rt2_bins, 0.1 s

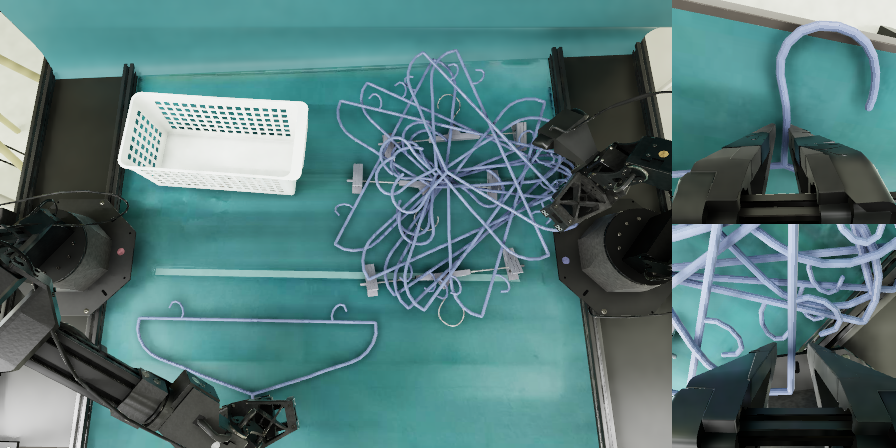R 85 -382 68, 4 -2 -100, 62 -79 4, 17. L -261 146 16, 1 1 -100, -21 98 1, 4. Camera -144 5 799, 26 1 -97, 0 -100 -1

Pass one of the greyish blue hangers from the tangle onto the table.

0 128 128 128 128 128 128 255 128 128 128 128 128 128 184
